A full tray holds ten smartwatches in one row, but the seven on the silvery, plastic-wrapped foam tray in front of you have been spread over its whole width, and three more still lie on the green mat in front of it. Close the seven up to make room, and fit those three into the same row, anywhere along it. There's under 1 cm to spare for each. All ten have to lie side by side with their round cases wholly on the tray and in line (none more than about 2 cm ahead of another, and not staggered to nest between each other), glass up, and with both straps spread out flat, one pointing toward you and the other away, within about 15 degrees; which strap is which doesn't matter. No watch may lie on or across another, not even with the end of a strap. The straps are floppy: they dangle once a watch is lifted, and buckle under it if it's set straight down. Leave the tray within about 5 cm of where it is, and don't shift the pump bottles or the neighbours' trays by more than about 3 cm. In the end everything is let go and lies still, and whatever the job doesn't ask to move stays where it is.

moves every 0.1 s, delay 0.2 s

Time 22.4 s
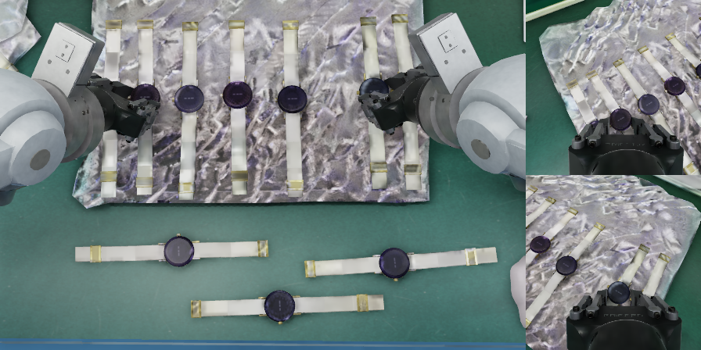C577 R530710325474588539584500555035e600587246 L464710322524588541587499451036e392586244

hold
R500499500500501500514 L499499501500500501514
R500498500500501500505 L499498500500500500505
R500490500 L500490500
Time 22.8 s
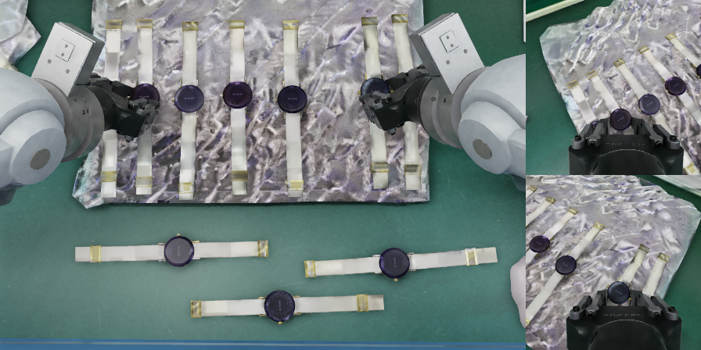C577 R530710325474588539584500554036e600587246 L464710323523588541587500451036e392586244

R500483500 L500483499
R482480498500500500507 L510484499501501500508
R464481494500500500508 L520488498500501500508
R445491490500499501506 L530496495499502500506e515497511
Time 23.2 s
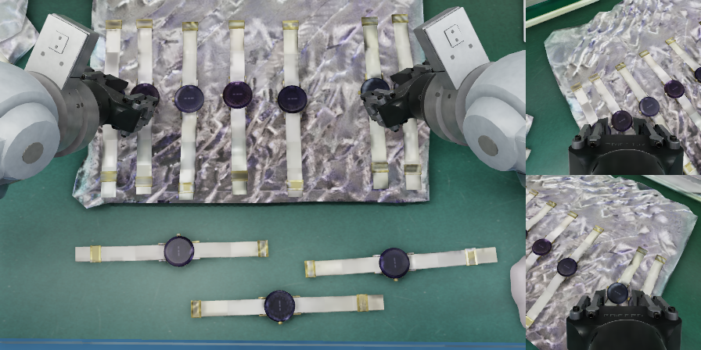C577 R530706325475588540584500554041e600585246 L463706323523588541587500451041e392584244

R440501489 L533499497e518499513
R455509489 L523504497
R473511493 L512507497
R492507499 L504504499
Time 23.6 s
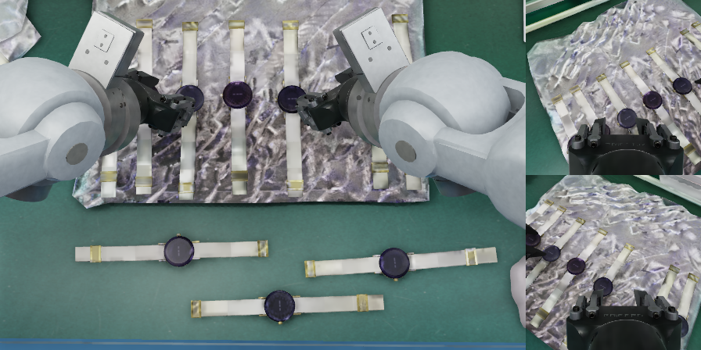C577 R510704322475588540584500554048e593585250 L474704322524588541586500449048e397583247

R497503499
hold
hold
R499507503 L502506502
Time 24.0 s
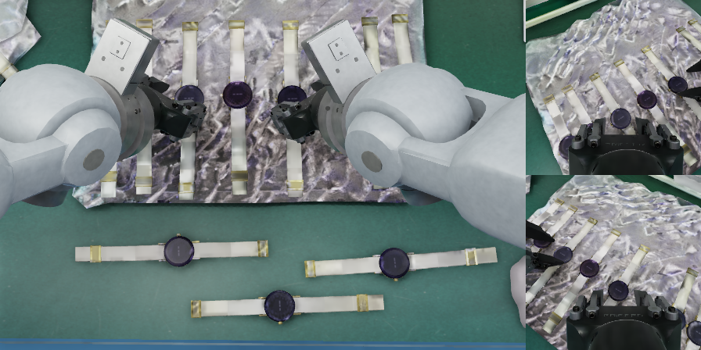C577 R506706321474588539584500554048e589588252 L476705321524588540586500449048e399584248

R497513504500502500500 L502512504
R497513502 L502513502
R499510499 L499509501
R500505500 L499506500
R500503499 L499504499
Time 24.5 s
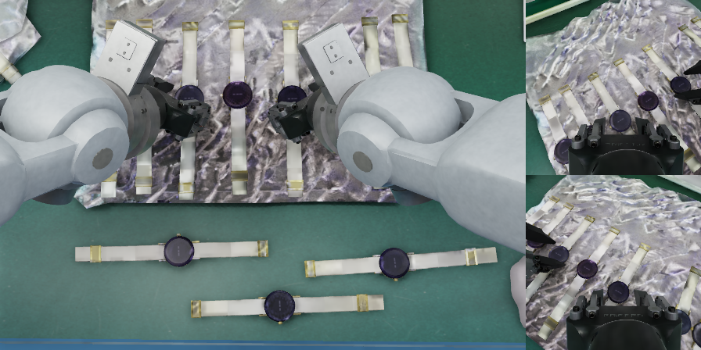C577 R506710322475588540585500553048e587590253 L477709322524588540586500450048e400586249

R499501499500499500475e495494503 L499502499500501500475
R499501499500499500475e495493503 L499501499500501500475
R508498502500499499483 L494500500500499501483e501493501
R515498503500500500488 L489499501500499501488e499492500
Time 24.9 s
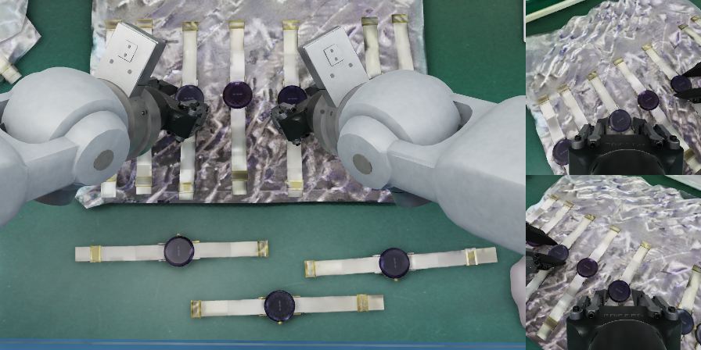C577 R505711322475588540585500553038e587590253 L477710322524588540586500449038e401587249

R523498505500500500488 L490500501500499500488
R526499504500499500488 L492501501500499500488
R525499504 L495501500
R523500504 L498501499
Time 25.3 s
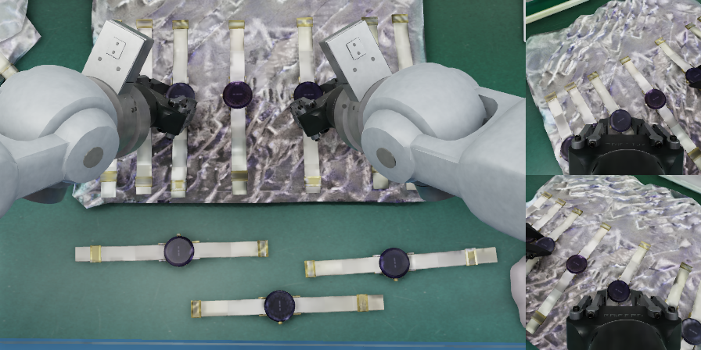C577 R512710323475588540584500554035e589588252 L474710323523588541587500451036e400585249

R515501502 L498501499
R511501502
R504500501
R502500501
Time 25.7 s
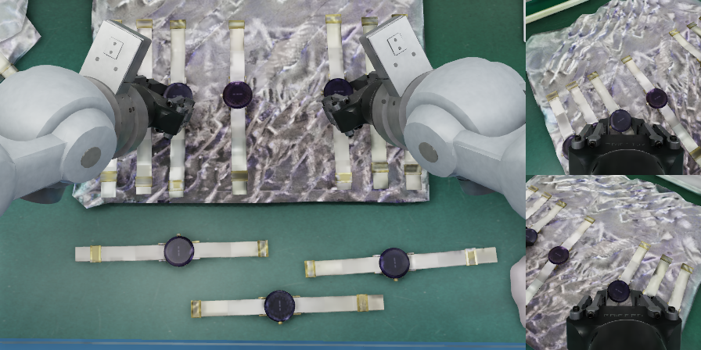C577 R520710324475588539584500554035e593587250 L474710323523588541587500451036e400585249

hold
hold
hold
hold
R500498501500500500514 L500499500500500500514
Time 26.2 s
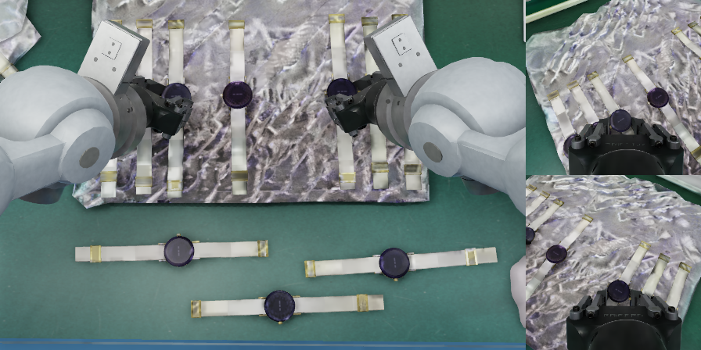C577 R520711324475588539584500554035e594587250 L473710323523588541587500451036e400585249

R499497500500500500505 L500499500500500500505
R499490500 L501494500
R499484499 L501490500
R500488500 L501485501
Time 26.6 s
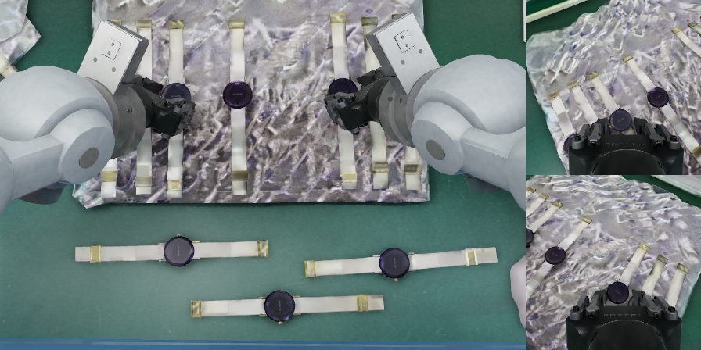C577 R521709324475588540584500554042e594586250 L473710323523588541587500451042e399585249

R499495499 L501482500
R499500497 L503482493501507499508
R500501498e496494502 L504484485500513499508
Re495493503 L501490475499519500506
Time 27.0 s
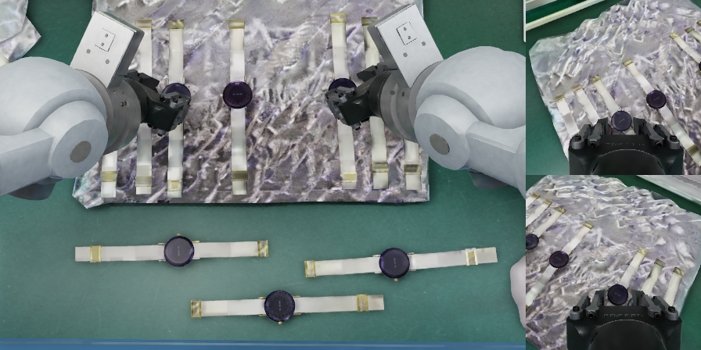C577 R520706325475588540584500554040e595584249 L473704323524588541586501449041e397581248

L503491472500524500500
L501495470500525500500
L502497470500525500500
L501500470500524500500
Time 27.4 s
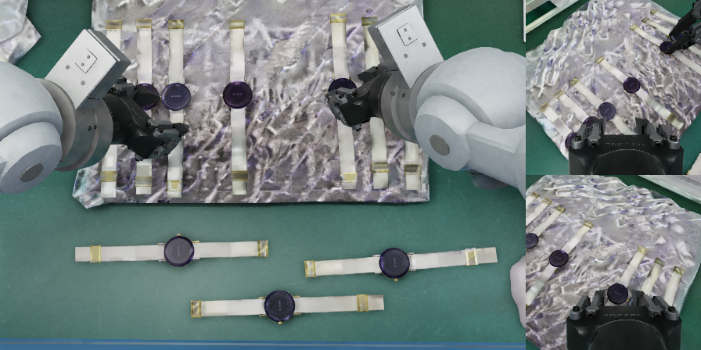C577 R521706324475588540584500554040e594582250 L474700313535588532567500425048e393575244

L501501471500524500500
L501504471499525500500
L501504472500525500500
R485492499500500500508e491493504 L500506475500524500500
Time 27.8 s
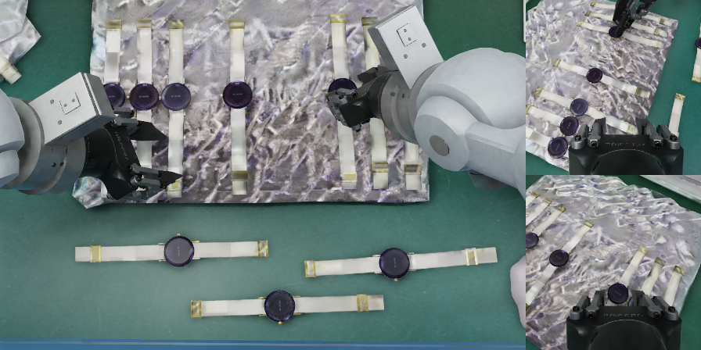C577 R521706324475588540584500554040e593582250 L474700299544588516534500406048e391571243

R471484497500500500508e485491507 L501507475500524500500
R456485497501499500506 L501509476501525500500e505507505
R451493496 L500511475500525500500e505510505
R448504494 L502512479500524500500
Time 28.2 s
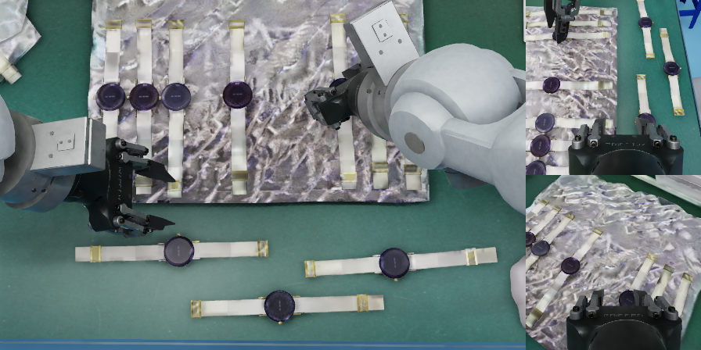C577 R513702324475588540585500553047e589581252 L474703287547588499497500400048e394570245

R450511495 L502512483500525500500
R466512497e479523505 L501511489500520500500
R480511500e489521502 L499510494500515501500
R494508502 L500505498500508500500e504507503
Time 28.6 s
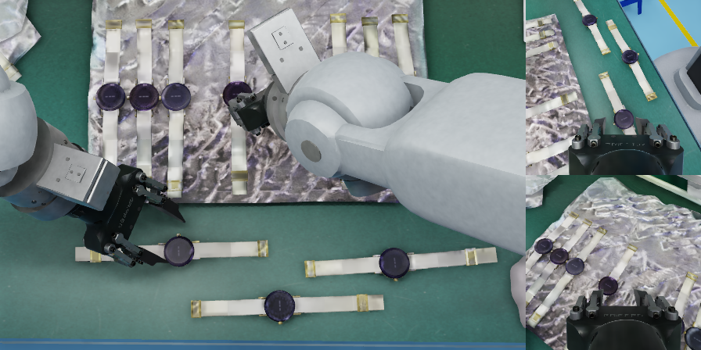C577 R493704322475588540584500554048e578584257 L474707277544588481461500408048e398573248

R498503501 L501501502e498505499
L500499503
R502500501 L501499503
L501499502
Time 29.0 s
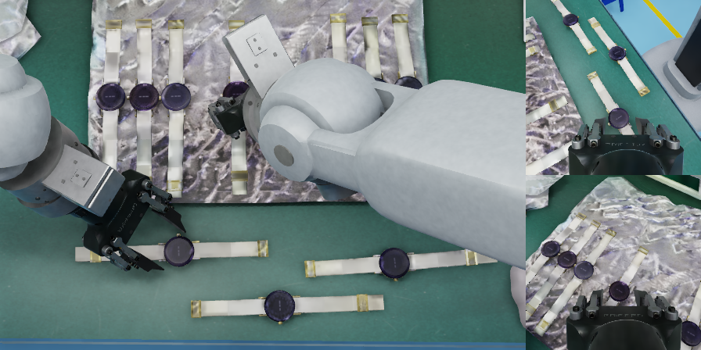C577 R489706322475588540584500554048e575589257 L474709276541588477452499412048e401575250

L501499502
hold
hold
hold
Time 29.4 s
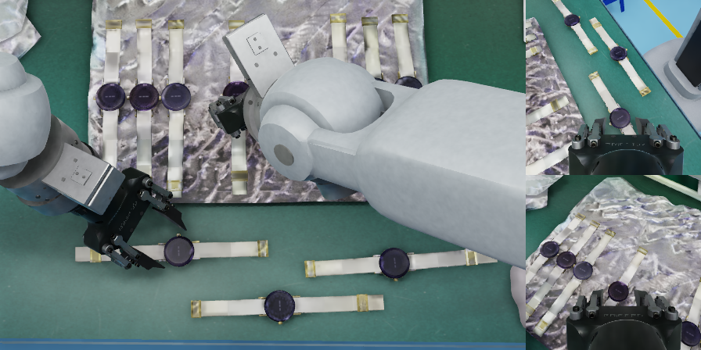C577 R490706322475588540584500554048e575589257 L474709276541588477452500412048e401575250

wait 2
R498506502 L503506498
R497512503 L505512497
R497512502 L504512497
R499510501 L501509500
R500506501 L500504502
